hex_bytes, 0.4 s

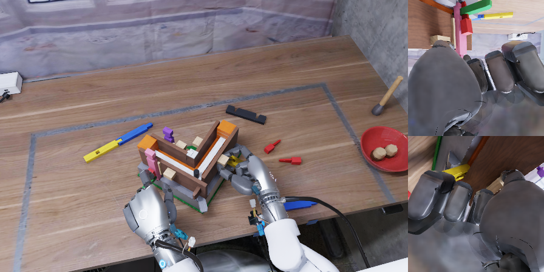R 50 749 429, -79 38 48, -53 -4 -84, 24, tips -31 -141 247, -30 -175 249, -8 -135 151, 11 -139 143, 32 -146 135. L -113 725 356, 1 61 79, -80 -47 37, 26, tips -21 150 239, -20 183 240, 0 141 147, 18 144 139, 35 150 128. Camera 883, 0 83 56, 100 0 0

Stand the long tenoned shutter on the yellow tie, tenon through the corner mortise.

803857801800800800FFF800800800800800800800800800800800800800800800800800800800800800BDD800800800800800800800800800800800800800800800
